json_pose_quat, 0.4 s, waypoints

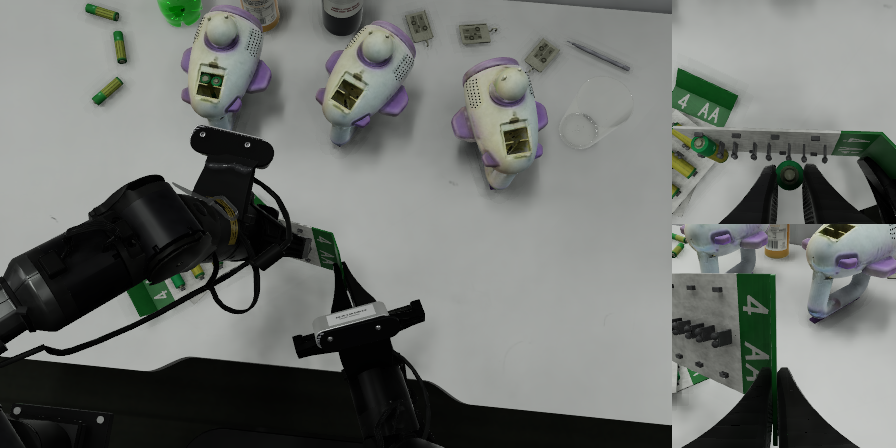R 233 -22 128, 87 37 -33, 39 -92 0, 1. L 261 64 195, 27 -24 -93, -18 -96 20, 12. Camera 101 -30 863, 25 3 -97, 12 -99 0
{"right": {"position": [0.233, -0.022, 0.128], "rotation": [0.113, -0.800, -0.164, -0.566], "gripper": 0.001}, "left": {"position": [0.261, 0.064, 0.195], "rotation": [0.113, 0.980, -0.077, 0.145], "gripper": 0.012}}

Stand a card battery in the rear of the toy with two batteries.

{"right": {"position": [0.233, -0.023, 0.128], "gripper": 0.000}, "left": {"position": [0.363, 0.132, 0.218], "rotation": [0.021, 0.962, -0.038, 0.271], "gripper": 0.000}}
